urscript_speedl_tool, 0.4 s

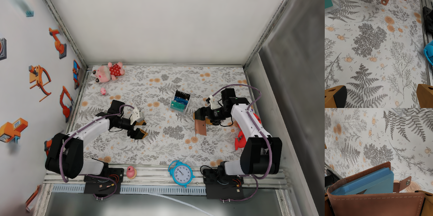R 185 807 376, -68 73 8, 74 67 5, 78. L -104 839 339, 85 52 -4, 18 -36 -92, 71. Camera 946, -1 87 48, 100 1 0

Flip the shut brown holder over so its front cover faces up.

speedl(in_tool([0.000, 0.030, -0.016, -0.18, -0.01, 0.00]), a=5) # right
rq_move(55) # right
speedl(in_tool([-0.009, -0.002, 0.013, 0.01, -0.03, 0.36]), a=5) # left
rq_move(63) # left
